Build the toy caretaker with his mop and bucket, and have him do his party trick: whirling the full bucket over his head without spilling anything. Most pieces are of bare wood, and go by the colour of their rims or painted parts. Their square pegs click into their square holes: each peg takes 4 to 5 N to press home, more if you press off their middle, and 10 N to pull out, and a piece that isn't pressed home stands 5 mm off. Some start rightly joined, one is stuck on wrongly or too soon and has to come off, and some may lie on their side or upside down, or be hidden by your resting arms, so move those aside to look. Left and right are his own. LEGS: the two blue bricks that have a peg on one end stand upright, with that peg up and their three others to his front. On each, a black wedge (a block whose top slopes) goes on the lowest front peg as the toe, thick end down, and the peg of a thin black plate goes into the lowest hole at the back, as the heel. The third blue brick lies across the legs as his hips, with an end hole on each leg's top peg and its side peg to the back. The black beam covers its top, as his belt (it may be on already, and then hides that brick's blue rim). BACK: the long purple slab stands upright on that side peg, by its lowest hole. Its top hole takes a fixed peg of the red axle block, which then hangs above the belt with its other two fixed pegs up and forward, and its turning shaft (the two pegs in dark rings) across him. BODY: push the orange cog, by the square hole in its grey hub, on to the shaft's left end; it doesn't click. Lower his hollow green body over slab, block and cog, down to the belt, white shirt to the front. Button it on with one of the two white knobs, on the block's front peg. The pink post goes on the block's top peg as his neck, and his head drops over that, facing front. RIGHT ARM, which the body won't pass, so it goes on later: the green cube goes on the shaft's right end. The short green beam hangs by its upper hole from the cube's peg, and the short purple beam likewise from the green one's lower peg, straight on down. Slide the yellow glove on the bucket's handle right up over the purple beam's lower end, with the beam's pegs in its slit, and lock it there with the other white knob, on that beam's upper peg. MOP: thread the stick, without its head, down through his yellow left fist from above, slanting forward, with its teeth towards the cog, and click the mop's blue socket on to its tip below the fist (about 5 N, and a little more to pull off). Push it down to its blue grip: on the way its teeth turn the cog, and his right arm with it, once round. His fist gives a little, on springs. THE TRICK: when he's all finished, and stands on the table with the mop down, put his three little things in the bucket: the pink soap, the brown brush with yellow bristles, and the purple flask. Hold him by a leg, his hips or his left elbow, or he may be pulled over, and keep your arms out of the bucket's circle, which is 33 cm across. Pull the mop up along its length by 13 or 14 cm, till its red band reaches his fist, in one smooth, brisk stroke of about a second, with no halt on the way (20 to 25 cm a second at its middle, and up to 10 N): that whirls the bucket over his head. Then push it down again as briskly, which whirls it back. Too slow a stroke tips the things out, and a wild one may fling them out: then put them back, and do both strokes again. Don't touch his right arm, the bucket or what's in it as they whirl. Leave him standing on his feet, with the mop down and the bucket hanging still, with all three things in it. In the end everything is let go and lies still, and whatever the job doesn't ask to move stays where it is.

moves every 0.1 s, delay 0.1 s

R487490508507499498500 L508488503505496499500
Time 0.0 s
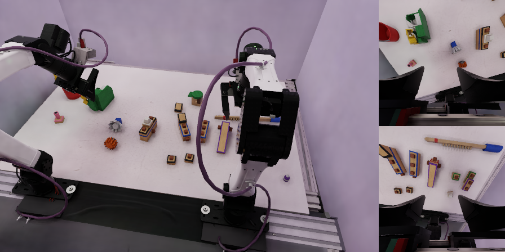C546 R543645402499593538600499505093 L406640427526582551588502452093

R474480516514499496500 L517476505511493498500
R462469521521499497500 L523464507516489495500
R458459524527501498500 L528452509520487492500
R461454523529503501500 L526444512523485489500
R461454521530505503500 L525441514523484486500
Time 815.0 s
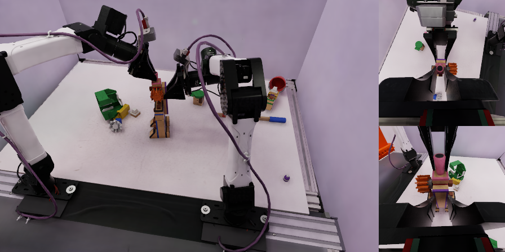C546 R475637424401516493493502600031 L474619425587548510511500401018

R505521506494504494490 L490550498491498516490
R504522506494504494490 L490550496490498516490
R504522506494504494490 L489552495489497517490
R504521506494504494490 L488554494488497518490
R505521506494504494490 L488553495489497517490
R505521506494504494490 L489552497490497517490
R505521506494504494490 L489552497490497517490
R505522506494504494490 L489552497490497517490
R505521506494504494490 L489552497490497517490
R505521506494504494490 L489552497490497517490
R504522506494503494490 L489552497490497517490
R504521506494503494490 L489552497490497517490
R504521506494504494490 L489552497490497517490
R504521507495504494490 L489552497490497517490
R505521507495504494490 L487556494489497519490
R505521506494504494490 L486560492487498520490
R505522506494504494490 L485563490487498521490
R505521506494504494490 L484565489486498522490
R505521506494504494490 L483567487485498522490
R505521506494504494490 L482570487484498523490
R504521506494503494490 L481570487484498523490
R504521506494503494490 L482570487484498523490
R504521506494504494490 L481570487484498523490
R505521507495504494490 L482570487484498523490
R505521507495504494490 L481570488484498523490
R505521506494504494490 L482570487484498523490
R504521506494504494490 L481570488484498523490
R504521506494504494490 L482570487484498523490
R504521506494504494490 L482570487484498523490
R505521506494504494490 L482570487484498523490
R505521507494504494490 L482570488484498523490
R505521507494504494490 L481570488484498523490
R504521506494504494490 L482570487484498523490
R504521506494504494490 L500500500500500500490
R504521506494504494490 L500500500
R505521507494504494490 L500501500
R505521507494504494490 L500503499
R505521507494504494490 L498510498498500504490
R505521506494504494490 L496516497496499506490
R505521506494504494490 L494523496494499508490
R504521506494504494490 L493528495493499509490
R504521506494504494490 L493528495493499509490
R504521506494504494490 L492532495492498510490
R505521506494504494490 L491536494491498512490
R505521507494504494490 L491539494491498512490
R505521507494504494490 L490540493490498513490
R505521506494504494490 L491540493490499515490
R504521506494504494490 L491540493491500517490
R504521506494504494490 L491540493492498515490
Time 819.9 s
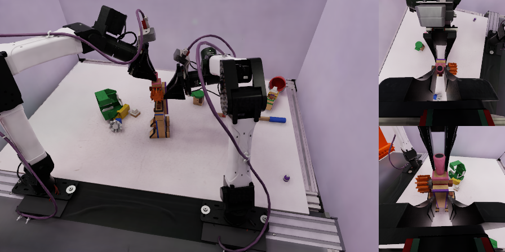C546 R475637424401516493493502600031 L474619425587548509511500401018

R504521506494504494490 L490540492494495512490
R505521507494504494490 L489540493492497509490
R505521507494504494490 L488540495489500508490
R505522507494504494490 L490540497486498512490
R505521507494504494490 L493540496483497515490
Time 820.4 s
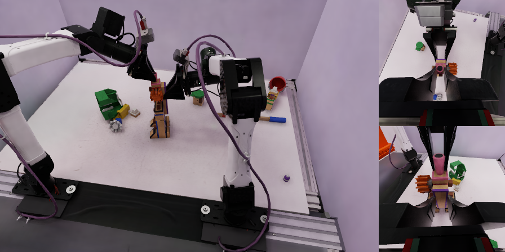C546 R475637423402516493493502600031 L473619425588546510511501401018

R505521507494504494490 L493540495487498517490
R505521507494504494490 L493540494490500517490
R505521507494504494490 L492540493493498515490
R505521507494504494490 L491540494495496512490
R505521507494504494490 L490540495493496511490
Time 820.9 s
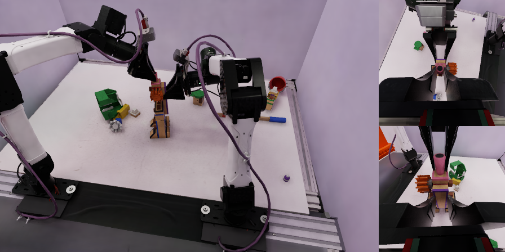C546 R475637423402516493493502600031 L473619425587548509510499401018

R505521507494504494490 L490540497491497510490
R505521507494504494490 L491540497489498513490
R505521507494504494490 L493539495489498514490
R505521507494504494490 L493539495489498514490
R505521507494504494490 L493539495490498514490
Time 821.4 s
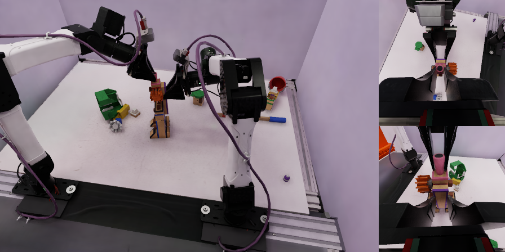C546 R475637423402516493493502600031 L473619425588547510511500401018

R505521507494504494490 L492539495490498514490
R505521507494504494490 L492539495490498514490
R505521507494504494490 L493539495490498514490
R505521507494504494490 L493539495490498514490
R505521507494504494490 L492539495490498514490
R505521507494504494490 L492539495490498514490
R505521507494504494490 L494530496492499511490
R505521507494504494490 L496521497495499508490
R505521507494504494490 L498513498497500505490
R505521507494504494490 L500504499499500502490
R505521507494504494490 L500504499499500502540
R505521507494504494490 L499505500499500502540
R505521507494504494490 L500505500499500502534
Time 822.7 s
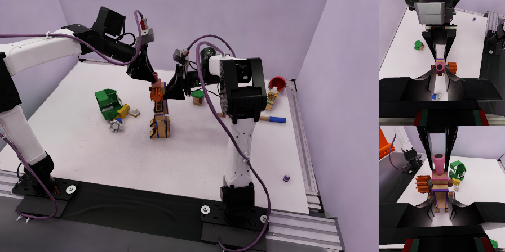C546 R475637423402516493493502600031 L472621423587549508511497401054

R505521507494504494490 L502501504
R505521507494504494490 L506494506504500498500
R505521507494504494490 L507492508505500497500
R505521507494504494490 L508491508506501496500
R505521507494504494490 L505488507506501496500
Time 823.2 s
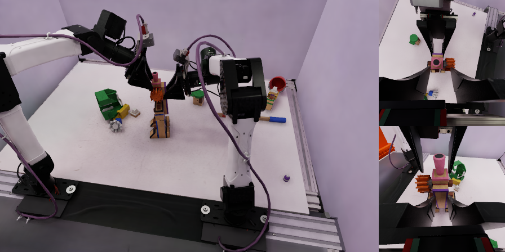C546 R475637423402516493493502600031 L471624422585553507512494401057

R505521507494504494490 L502486507506501496500
R505521507494504494490 L497482507506501496500
R505521506494504494490 L493478506507501495500
R505521506494504494490 L490473505507502495500
R505521507494504494490 L489468503509503494500
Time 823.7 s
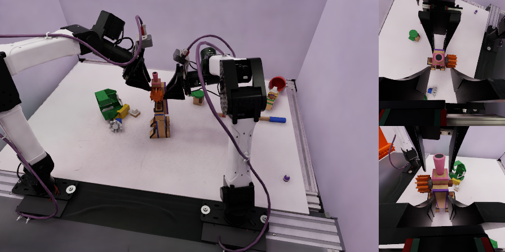C546 R475637423402516493493502600031 L467625423583555508515492401057

R505521507494504494490 L485462499508504493500
R505521506494504494490 L482457497508505491500
R505521506494504494490 L478450493506504490500
R505521507494504494490 L476444489505503488500
R505521507494504494490 L476439484501501486500
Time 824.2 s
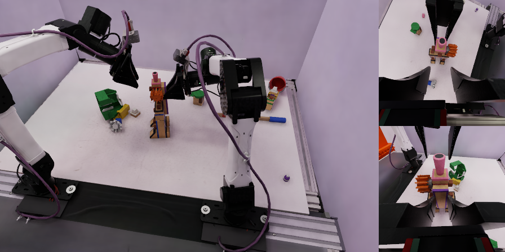C546 R475637423402516493493502600031 L455620422582556510520488403057

R505521506494504494490 L475436481498500484500
R505521506494504494490 L484443486494498482537
R505521506494504494490 L493452492490496481537
R505521507494504494490 L505464500487496480527
R505521507494504494490 L512472507485496480500
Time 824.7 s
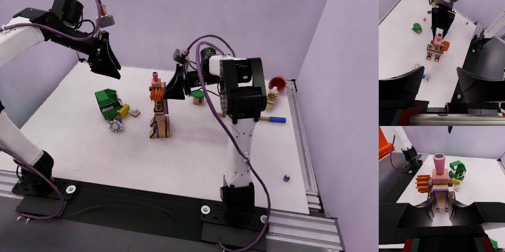C546 R475637423402516493493502600031 L446609419588547512528471408093

R505521507494504494490 L516478514485496480500
R505521506494504494490 L518482519485496480500
R505521506494504494490 L519485523485497480500
R505521506494504494490 L519488525484498480500
R505521507494504494490 L517489524484499481500
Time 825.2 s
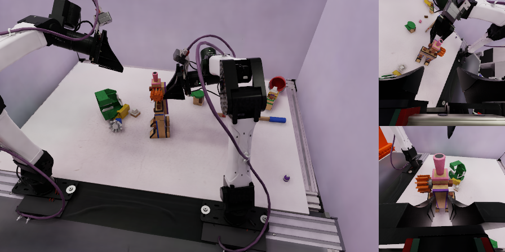C546 R475637423402516493493502600031 L448610423593536510531441425093

R505521507494504494490 L515488522485499481500
R505521507494504494490 L512487519486500482500
R505521506494504494490 L510487516486501482500
R505521507494504494490 L508488514485502483500
R505521507494504494490 L506490512485503484500
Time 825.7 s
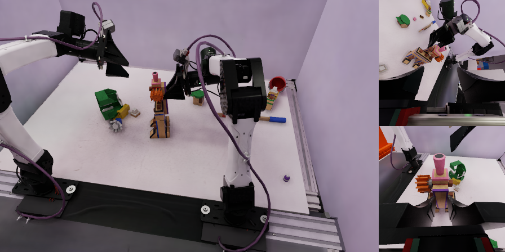C546 R475637423402516493493502600031 L450614428596525509526419448093

R505521507494504494490 L504491510485505485500
R505521507494504494490 L502492508485505486500
R505521506494504494490 L503494505486506487500
R505521506494504494490 L504497501486507488500
R505521507494504494490 L510501498487507489500
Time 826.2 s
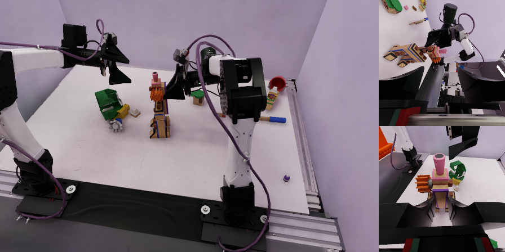C546 R475637423402516493493502600031 L450618430599516504516404478093

R505521507494504494490 L515504496488507491500
R505521507494504494490 L521504493492507492500
R505521506494504494490 L524500492497507493500
R505521506494504494490 L525497490502507493500
R505521507494504494490 L520493493506505494500
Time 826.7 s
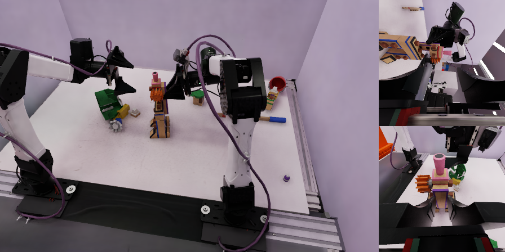C546 R475637423402516493493502600031 L455626428599510497510401505093

R505521507494504494490 L516493495507503494500
R505521506494504494490 L515493496508502495500
R505521507494504494490 L515495496508502495500
R505521507494504494490 L516496497508502495500
R505521506494504494490 L515497497508502495500
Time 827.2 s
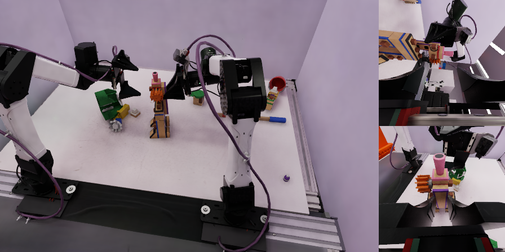C546 R475637423402516493493502600031 L458627426600507495508401509093

R505521507494504494490 L515497497508502496500
R505521506494504494490 L514496497508502496500
R505521507494504494490 L512493498509502496500
R505521506494504494490 L510493499509501496500
R505521506494504494490 L508493500510501496500
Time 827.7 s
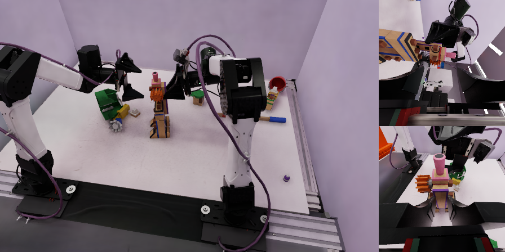C546 R475637423402516493493502600031 L461628425600507494507401511093

R505521506494504494490 L508493500510501496500
R505521506494504494490 L508493500510502496500
R505521506494504494490 L508493500510502496500
R505521506494504494490 L508493499510502496500
R505521507494504494490 L508493499510502496500
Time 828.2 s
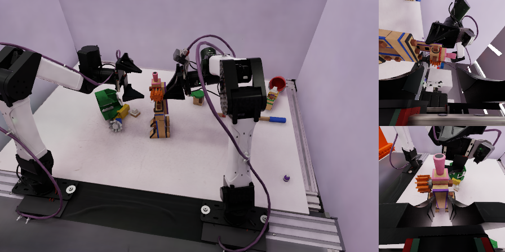C546 R475637423402516493493502600031 L461628425600507495507401512093

R505521507494504494490 L507492499511502496500
R505521506494504494490 L507492499511502496500
R505521506494504494490 L507493499510502496500
R505521506494504494490 L507493499510502496500
R505521506494504494490 L508493499510502496500
R505521507494504494490 L507493498510502497500
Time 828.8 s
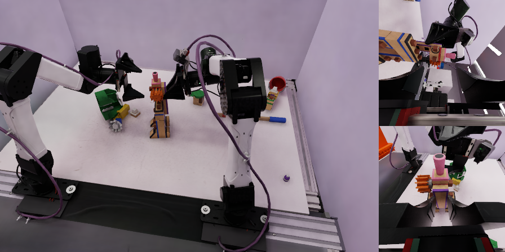C546 R475637424402516493493502600031 L461628425600506495507401512093

R505521506494504494490 L507493499510502497500
R505521506494504494490 L507493498510502497500
R505521506494504494490 L507493498510502497500
R505521506494504494490 L507493498510502497500
R505521507494504494490 L507493498510502497500
R505521506494504494490 L507494498510502497500
R505521506494504494490 L507494499510502497500
R505521506494504494490 L505494501509501497500
R505521507494504494490 L503494503508500497500
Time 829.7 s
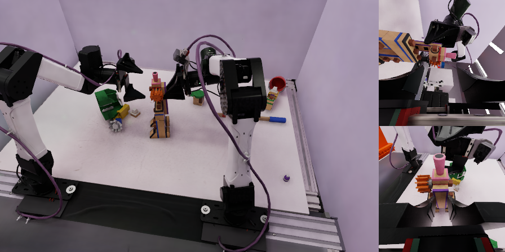C546 R475637424402516493493502600031 L462628424600506494506401509093

R505521506494504494490 L503494503507500497500
R505521506494504494490 L503494503507500497500
R505521507494504494490 L503495503506500498500
R505521506494504494490 L503494503506500498500
R505521506494504494490 L503493503506500497500
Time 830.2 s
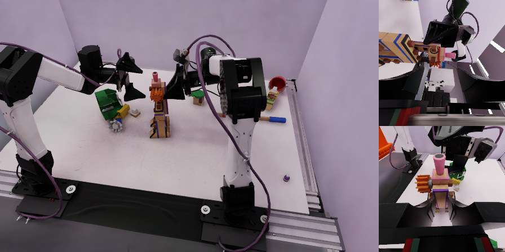C546 R475637424402516493493502600031 L462627424600505494506400507093

R505521506494504494490 L503493504506500497500
R505521507494504494490 L503493504506500497500
R505522506494504494490 L503493503505500497500
R505521506494504494490 L503493503505500497500
R505521506494504494490 L503493503504500497500
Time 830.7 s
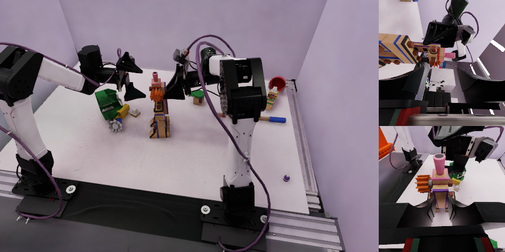C546 R475637424402516493493502600031 L462627425600504494505400505093

R505521507494504494490 L503494503504500498500
R505521506494504494490 L503495503504500498500
R505521506494504494490 L503495502504500498500
R505521506494504494490 L503495502504500498500
R505521506494504494490 L503495502504500498500
R505521506494504494490 L503495502504500498500
R505521506494504494490 L503495502504501498500
